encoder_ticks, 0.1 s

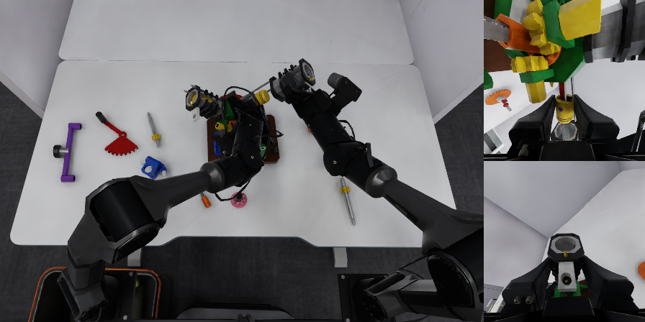R joints 27 91 -50 20 -23 29, 437 -126 259, 92 31 -25, 5 -71 -71, 54. L joints -51 120 -79 -83 -42 -70, 438 -33 178, 92 -13 -38, 37 60 71, 32. Camera -1 3 849, 39 -1 -92, 1 -100 2
2359,3079,1481,2270,1784,2374,54,1470,3414,1145,1104,1571,1248,32

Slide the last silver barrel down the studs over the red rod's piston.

2360,3080,1481,2272,1783,2372,13,1470,3414,1145,1104,1571,1248,27
